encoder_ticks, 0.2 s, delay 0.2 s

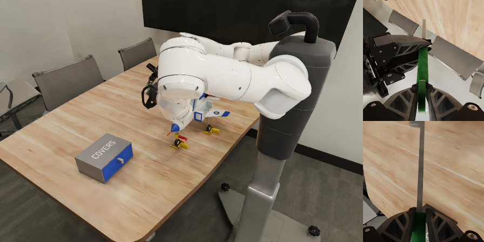R joints -20 -71 26 -83 156 -38 -67, 568 42 246, 52 31 -80, -80 -16 -58, 14. L joints 148 44 -116 -118 33 42 8, 524 95 291, 85 -49 -17, 30 73 -61, 7. Camera -65 823 744, 42 -71 -56, -86 -51 0
1819,1245,2349,1099,3828,1615,1281,14,3731,2548,734,708,2421,2527,2138,7

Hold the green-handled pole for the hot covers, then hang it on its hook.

1819,1248,2349,1098,3829,1616,1282,0,3731,2548,734,708,2422,2527,2138,33
